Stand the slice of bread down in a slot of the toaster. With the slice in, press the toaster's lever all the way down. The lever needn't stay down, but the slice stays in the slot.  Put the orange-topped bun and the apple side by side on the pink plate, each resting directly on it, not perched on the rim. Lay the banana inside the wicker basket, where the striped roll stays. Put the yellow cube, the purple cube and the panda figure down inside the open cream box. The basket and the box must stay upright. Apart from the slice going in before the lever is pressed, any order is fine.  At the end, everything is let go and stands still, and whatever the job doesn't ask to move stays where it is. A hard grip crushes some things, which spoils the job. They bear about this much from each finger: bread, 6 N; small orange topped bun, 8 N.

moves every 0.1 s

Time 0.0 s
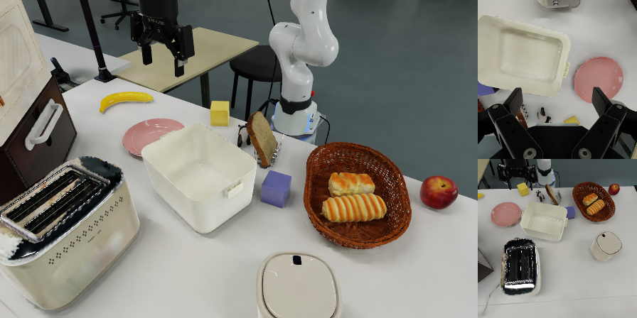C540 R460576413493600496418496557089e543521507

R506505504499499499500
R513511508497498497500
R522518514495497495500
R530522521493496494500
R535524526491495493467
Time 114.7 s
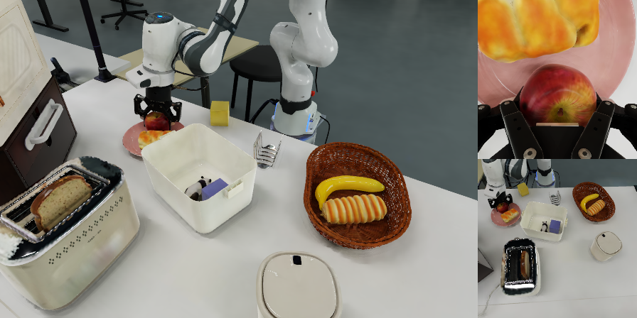C540 R435650467483599502402483508075e535522511

R496498497500499500515
R498498497500499500515
R500498498500499500509
R500497499
R500497500
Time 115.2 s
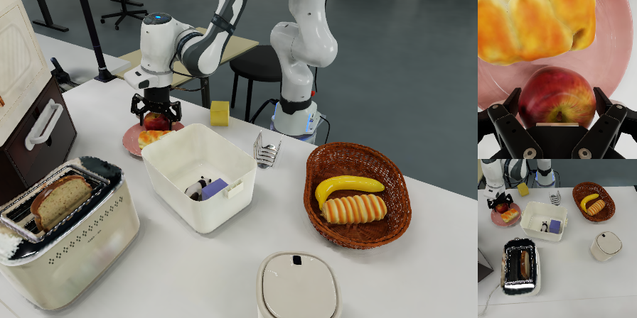C540 R434650466483599502402483507090e534522510

R501497500
R501498500
R502498500
R502498501
R502498501
R502498501
R502498501
R502498501
R502498501
R502499501
R502499501
R502500501
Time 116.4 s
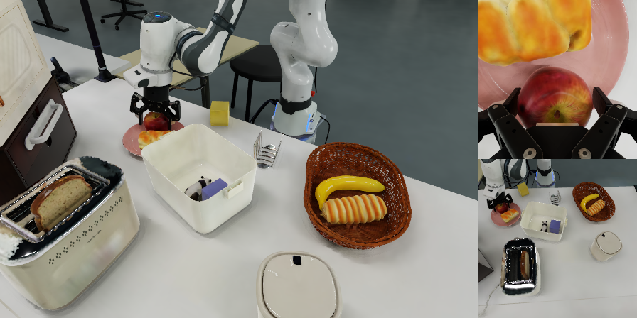C540 R434649466482598502402482507090e534522510

R502501501
R502501501
R502501501
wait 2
R502494500
R503487500
R506465500
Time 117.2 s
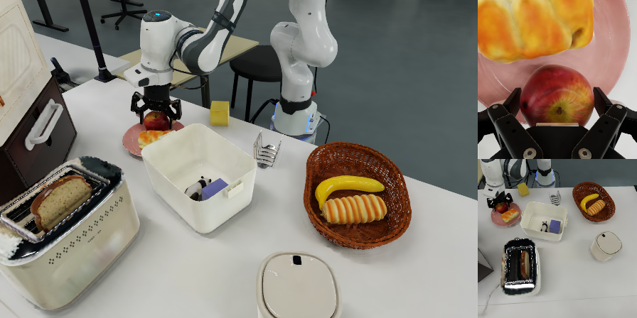C540 R435648466483599502402483507090e536521512

R510446499
R515432500500500499500
R520426501500500498500
R527439506500499498500
R532456509500499497500
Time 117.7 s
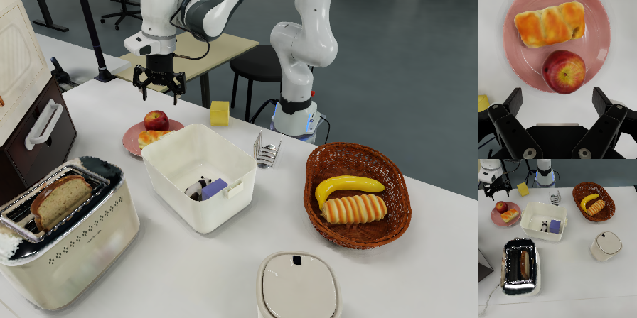C540 R442625467487599501401486507090e548519522

R538476512500499497495
R542491514500499497495
R545503516500499497495
R546508517500499497500
R545511518500499497500
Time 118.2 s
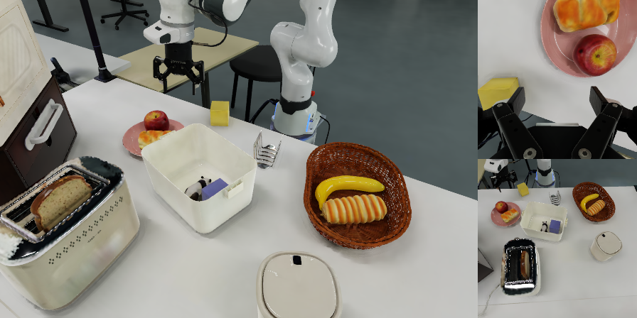C540 R456622472492600501401492506084e559519530

R544513518500499497500
R543515518
R542516518499499498500
R540517517499499498500
R534515516
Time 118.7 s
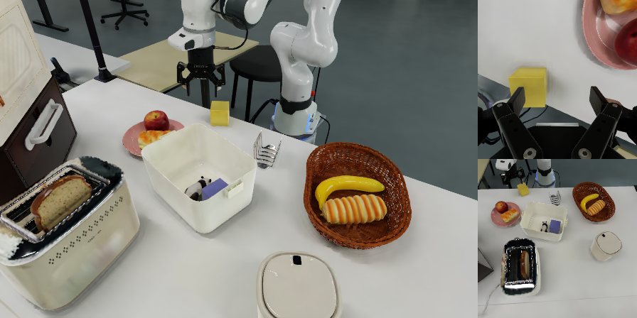C540 R472628478497600501400497504084e570521539

R528513513499500499500
R521510512
R516508510
R512507509500501500500
R509505507
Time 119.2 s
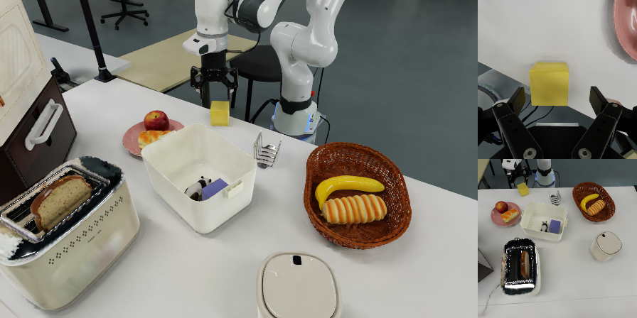C540 R482633482500600500400500503084e576524545

R505503506
R503503505
R503503505500501500500
R503503506
R503503506
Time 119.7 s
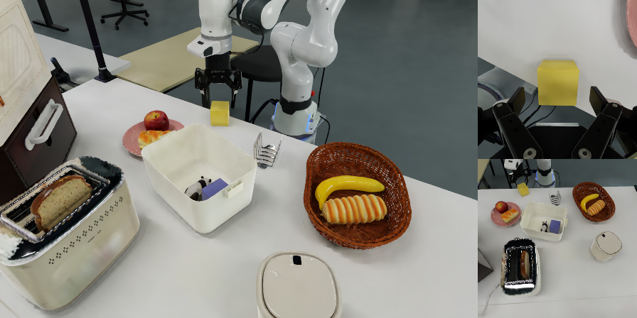C540 R485634483501600500400501503084e578525546

R501502505
R499500503
R497499502
R496499502
R496499502
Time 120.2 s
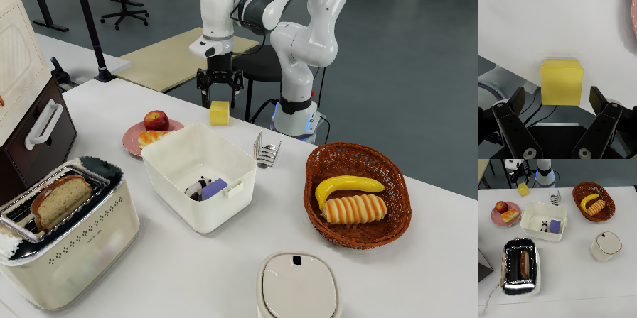C540 R487635484501600500400501503084e579526547

R496499502
R496499502
R496499501
R497499501
R497499500
R497499500
R497500500
R498500500
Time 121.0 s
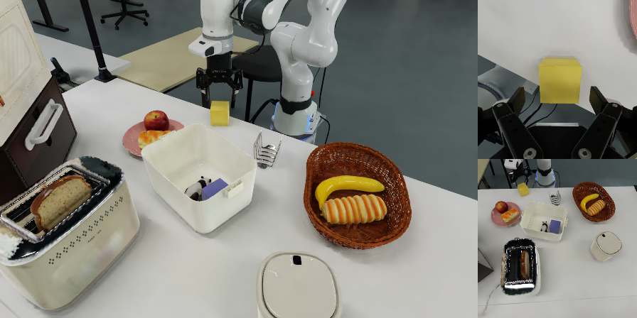C540 R486635485501600500400501503084e580526547

R498500499
R498500499
R498500499
R499500499
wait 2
R500505499
R500510499
R500518499
R501524500
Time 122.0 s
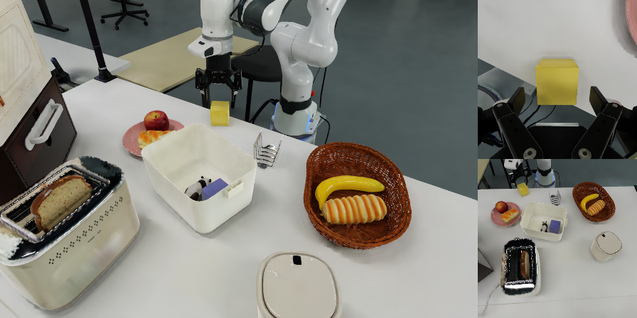C540 R485636484499600500400499504084e579526546

R502524500
R502522501
R502520501
R502516501
R502515501
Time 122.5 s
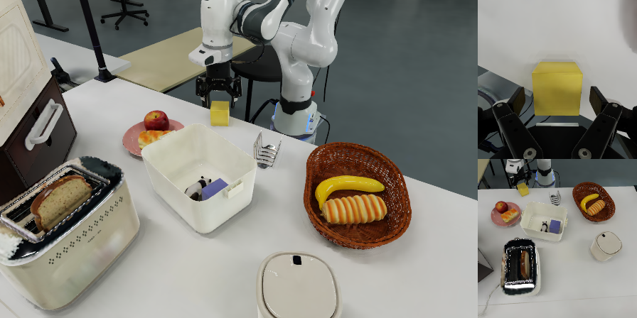C540 R485642484500600500400500504084e576524544

R502514501
R502513501
R502513501
R502511501
R502510501
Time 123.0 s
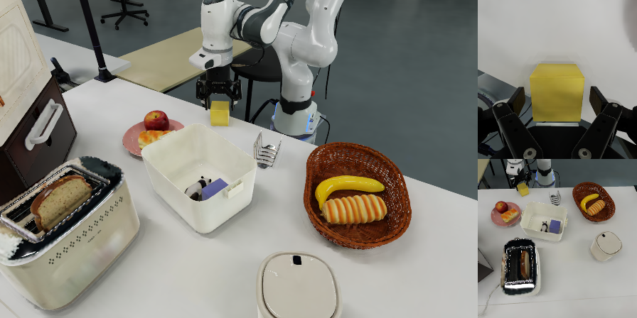C540 R485644484500600500400500504084e574523543

R502509501
R502509501
R503508501501500499460
R503508501501500499460
R503507501501500499460
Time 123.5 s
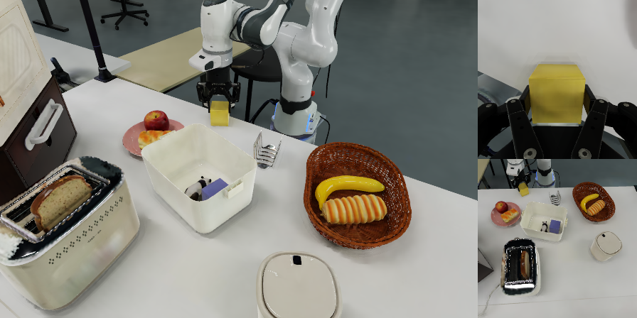C540 R485645484500600500400500504066e573523542

R502507501500500499460
R502506501500500499460
R502506501500500499460
R503506501501500499460
R503505501
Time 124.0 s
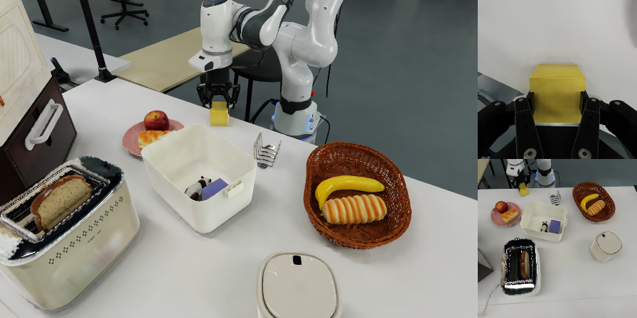C540 R485646484500600500400500504054e573523542

R503505501
R503504501
R503504501
R503504501
R503504501
R503504501
R503504501
R503504501
R503504501
R503497501
R503489501500499500490
R502474498500496500490
R502458496501492500490
R499439486500488500490
R496426477500485500490
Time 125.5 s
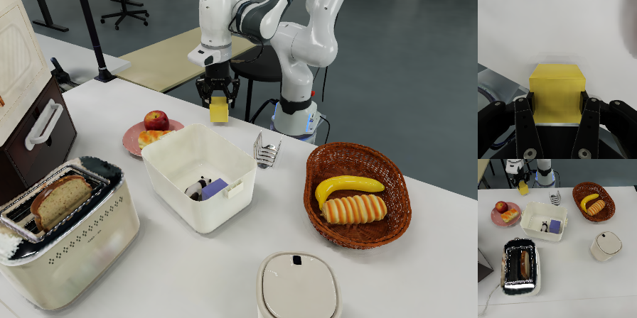C540 R485641484500600501400500500054e575524544

R494423464499483500490
R494427455499482499490
R496439452499483498490
R496450453500485497490
R495460454501486496490
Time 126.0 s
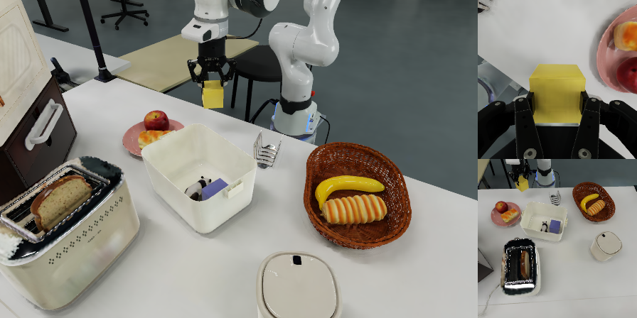C540 R481619470497600500402497482054e573524546

R494465454501487496490
R493468453501487496490
R493468452501487496490
R493469451500487496490
R494470450500487496490
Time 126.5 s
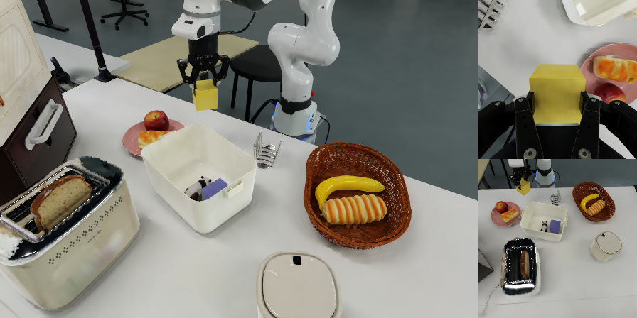C540 R476610453497600500405497468054e563520536

R494471449500487496490
R494472449501487496490
R494474448501487496490
R494475447501487496490
R494478446500487496490
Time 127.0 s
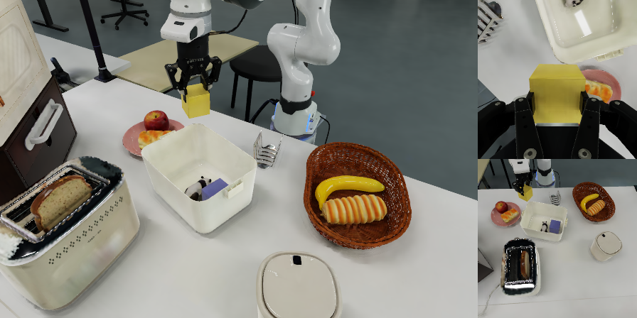C540 R472606436497600501410497456054e554518524

R494481446500487496490
R495486446500487496490
R495490447500487496490
R496500450500487496490
R497507453500486496490
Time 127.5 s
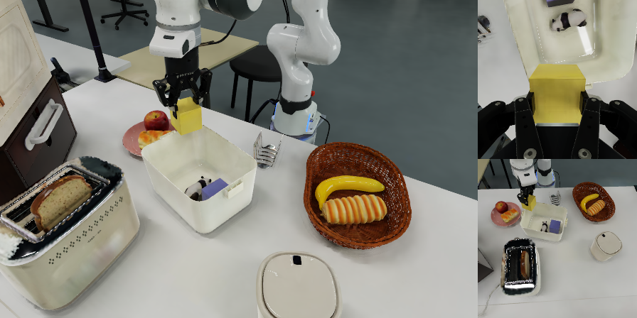C540 R468607421497600501416498446054e546519512

R498517461500486496490
R499524467499487497490
R500529475498489498490
R502530481497490498490
R504531486496493498490
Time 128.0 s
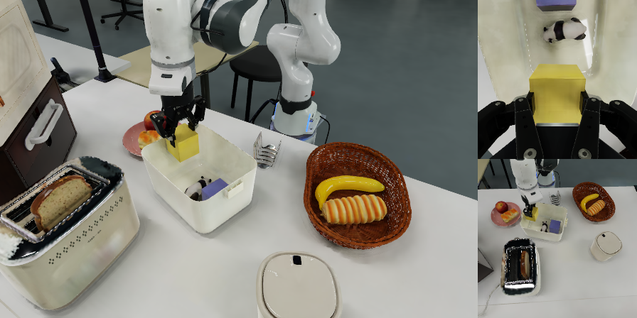C540 R466623412498600504424501435054e539523500

R506532490496495498490
R507531492496496498490
R507527493497497498490
R507517493497497498490
R506511492496497498490
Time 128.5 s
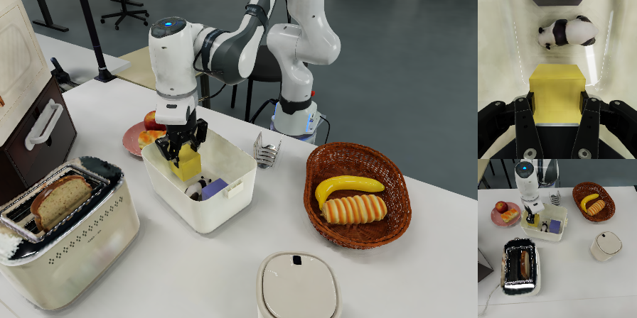C540 R466638412499600504425502434054e536525496

R505507491496498499490
R505502492496498499490
R505500492496498499490
R505499492496498498490
R505497492496498498490
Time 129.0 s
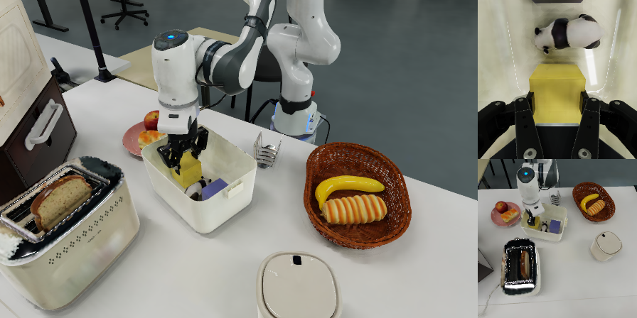C540 R466644412499600504425501434054e535526494

R505497492497498498490
R505498492497498498490
R505499492497498498490
R505501492497498498490
R505501493497498498490
R505502493497498498490
R505503493497498498490
R505503493497498498490
R505503493497498498515
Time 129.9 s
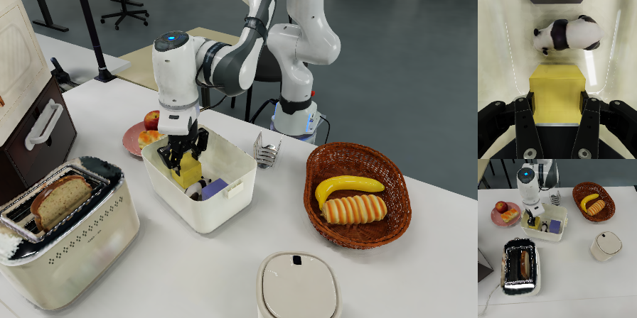C540 R466645412498600503425501434054e535526493

R505503493497498498515
R505503493497498498515
R505502494498498498509
R503495494498498499500
R502490494
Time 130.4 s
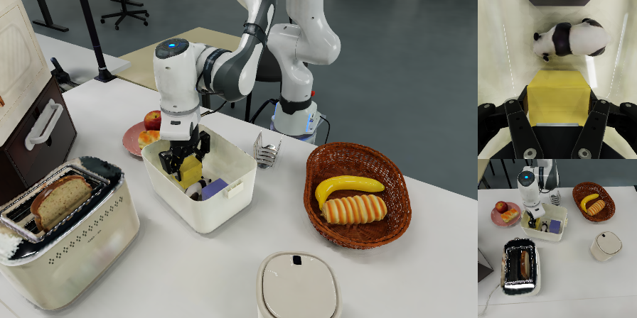C540 R467648411500600502426501433068e534527492

R501488495
R500489498
R500491500
R501494502
R502498503
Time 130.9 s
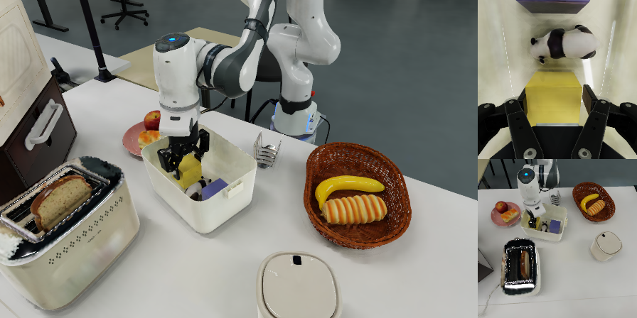C540 R467645409499600500427499432069e535526493

R502500504
R502501504
R502501504
R501501502
hold
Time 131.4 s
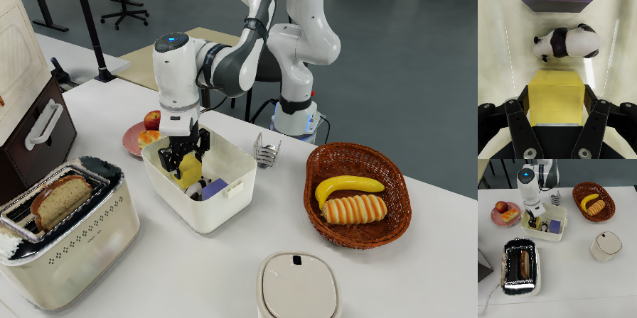C540 R467645410500600501427500432069e535526493

hold
R500489501
R500479501
R499464500
R499454499
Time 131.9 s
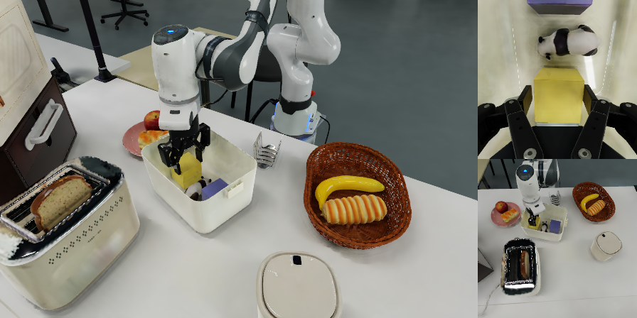C540 R468640410500600501427501432069e536525496

R498441499
R498433499
R497434499
R496437499
R496450499
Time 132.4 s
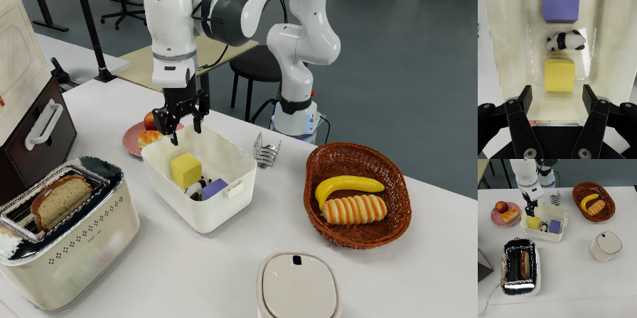C540 R469616410501600500427501432069e541522502

R495460499
R494478498
R493491498
R493499498
R493502498
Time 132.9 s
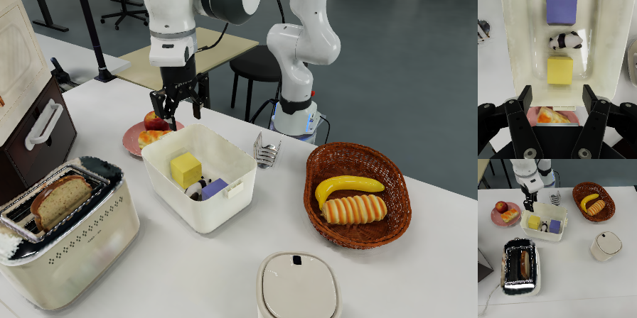C540 R469607410501600499427500432069e542521504

R493502498
R493502498
R494502497
R496502497
R498501498
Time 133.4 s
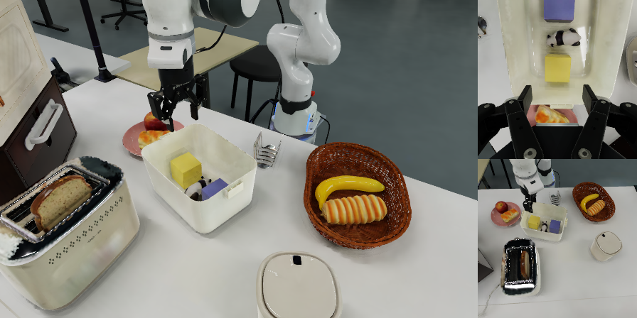C540 R467608410500600501427500432069e541522503

hold
hold
hold
hold
hold
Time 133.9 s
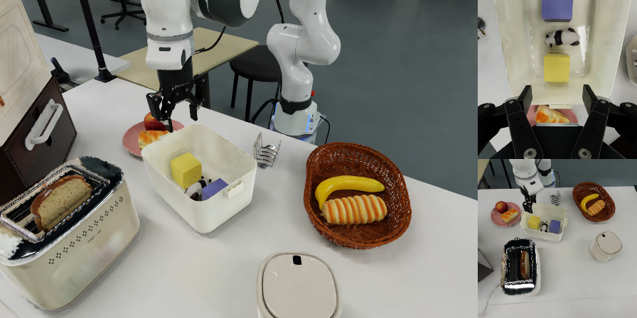C540 R467608410500600501426500432069e541522503

hold
hold
hold
hold
hold
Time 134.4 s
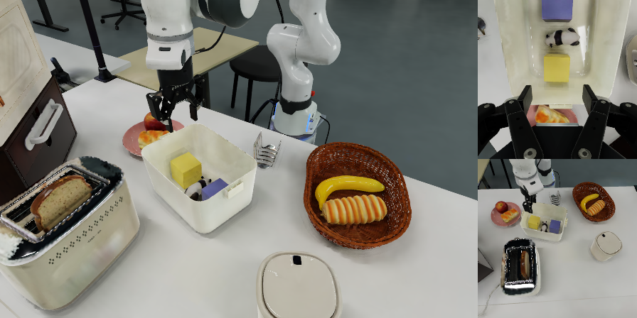C540 R467608410500600501426500432069e541522503

hold
hold
hold
hold
hold
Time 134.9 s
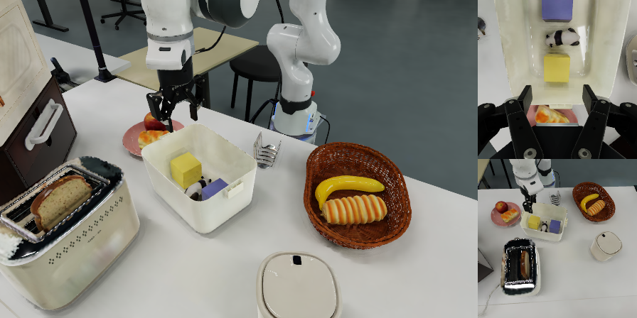C540 R467608410500600501426500432069e541522503

done
